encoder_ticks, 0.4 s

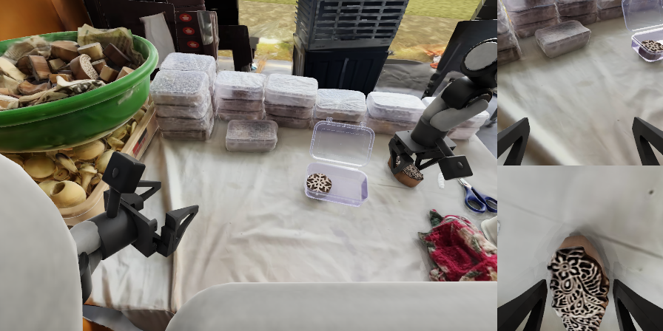R joints -54 57 -47 -84 -75 -80 -30, 470 -313 26, 0 0 -100, -14 99 0, 57. L joints -73 107 -118 -133 46 -27 -2, 318 195 114, 77 -52 -37, -57 -82 -2, 89. Torso joints 520. Base. Camera 62 60 455, 70 1 -71, 0 -100 -1
1429,2696,1514,1089,1190,1134,1710,57,1212,3265,711,539,2568,1740,2021,89,520,0,0,2048

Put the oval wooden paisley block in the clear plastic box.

1418,2696,1489,1094,1179,1147,1732,35,1212,3265,711,539,2568,1740,2021,89,520,0,0,2048
